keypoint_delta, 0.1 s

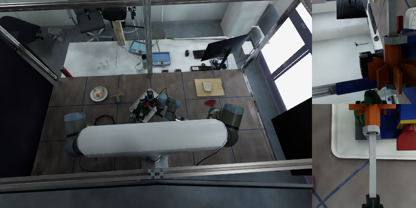R 26 1482 578, -10 99 -9, 62 13 78, 19. L -145 1447 696, 38 10 92, -15 99 -4, 32. Camera 1651, 0 91 42, 100 0 0

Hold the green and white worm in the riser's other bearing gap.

R500500500511502515488497486 L501504500504468502495530498
